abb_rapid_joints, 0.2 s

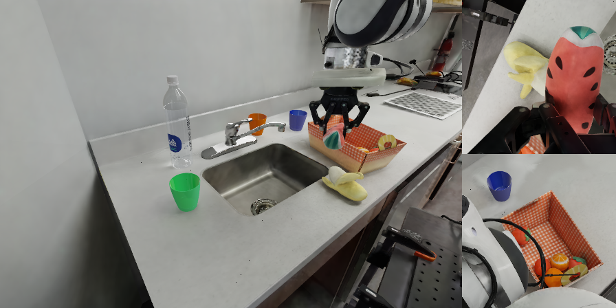R joints -7 -5 -10 -141 -2 129 54, 417 -135 164, -11 2 -99, 94 34 -10, 42. Camera 241 447 431, 59 -63 -51, -72 -69 0
MoveAbsJ [-7.5,-4.8,-10.1,-140.9,-2.4,129.3,54.3], vmax, fine, tool0;
g_MoveTo 42.0;

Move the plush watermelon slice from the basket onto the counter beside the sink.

MoveAbsJ [-5.5,-8.2,-7.3,-147.2,-3.4,133.2,60.0], vmax, fine, tool0;
g_MoveTo 2.0;
